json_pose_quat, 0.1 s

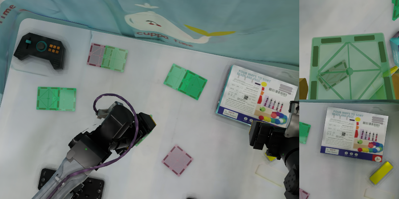R 279 -271 303, 47 0 -89, 3 -100 2, 93. L 205 48 113, 22 -52 -82, 69 -51 51, 74. Camera 220 32 1087, 9 1 -100, 20 -98 1
{"right": {"position": [0.279, -0.271, 0.303], "rotation": [0.005, 0.971, 0.016, 0.240], "gripper": 0.093}, "left": {"position": [0.205, 0.048, 0.113], "rotation": [0.297, 0.870, 0.394, -0.005], "gripper": 0.074}}

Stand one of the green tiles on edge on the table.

{"left": {"position": [0.204, 0.049, 0.121], "rotation": [0.316, 0.814, 0.478, -0.093], "gripper": 0.062}}
